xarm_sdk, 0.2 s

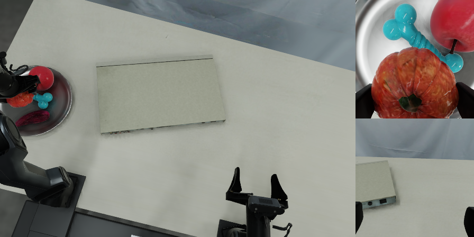R 178 -251 196, 96 14 -24, 13 -99 -5, 100. L 223 489 105, 8 5 -100, 61 -79 1, 79. Camera -1 6 953, 34 -1 -94, 28 -96 11
right.set_servo_cartesian([178.4, -251.1, 196.0, -166.9, -75.9, -5.3])
right.set_gripper_position(850)
left.set_servo_cartesian([222.8, 488.9, 105.3, 179.5, -5.6, 37.7])
left.set_gripper_position(675)

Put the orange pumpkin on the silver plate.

right.set_servo_cartesian([178.4, -251.1, 196.1, -167.0, -75.9, -5.2])
left.set_servo_cartesian([192.6, 534.5, 71.3, 180.1, -5.6, 47.1])
left.set_gripper_position(473)
